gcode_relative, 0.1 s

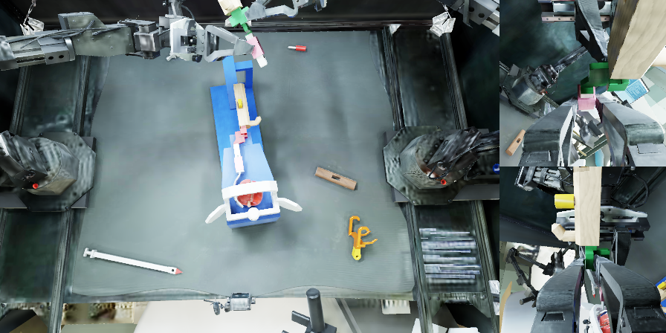R 151 -31 397, -14 94 -31, 59 -17 -79, 8. L 124 -25 346, -16 -98 14, -56 20 80, 17. Camera -198 -18 812, 25 -1 -97, -2 -100 1

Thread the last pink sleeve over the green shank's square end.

T1 G91 G1 X0.0 Y0.0 Z0.0 A0.0 B0.0 C0.0 S0.0
T2 G91 G1 X0.3 Y0.4 Z0.4 A-1.0 B0.2 C0.5 S0.0
